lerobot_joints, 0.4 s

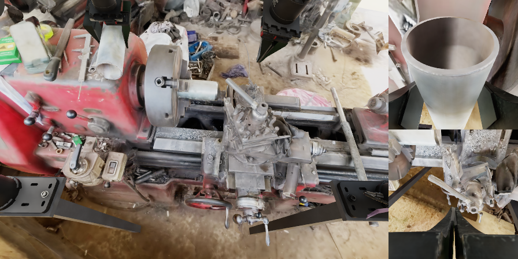R joints 37 106 89 -54 4 42, 310 -149 115, 30 14 -94, -7 -98 -17, 0. L joints -20 136 125 -73 -7 -25, 431 251 64, 14 8 -99, 10 -99 -7, 66. Camera -84 7 412, 52 0 -85, 1 -100 0
{"right_j1.pos": 37.2, "right_j2.pos": 105.8, "right_j3.pos": 89.0, "right_j4.pos": -54.2, "right_j5.pos": 3.9, "right_j6.pos": 42.0, "right_grip.pos": 0, "left_j1.pos": -19.8, "left_j2.pos": 136.3, "left_j3.pos": 125.4, "left_j4.pos": -73.3, "left_j5.pos": -7.1, "left_j6.pos": -24.8, "left_grip.pos": 76}

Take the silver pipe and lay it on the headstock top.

{"right_j1.pos": 36.9, "right_j2.pos": 108.4, "right_j3.pos": 89.3, "right_j4.pos": -59.7, "right_j5.pos": 5.4, "right_j6.pos": 41.6, "right_grip.pos": 0, "left_j1.pos": -20.0, "left_j2.pos": 138.3, "left_j3.pos": 121.3, "left_j4.pos": -75.7, "left_j5.pos": -12.0, "left_j6.pos": -22.5, "left_grip.pos": 37}
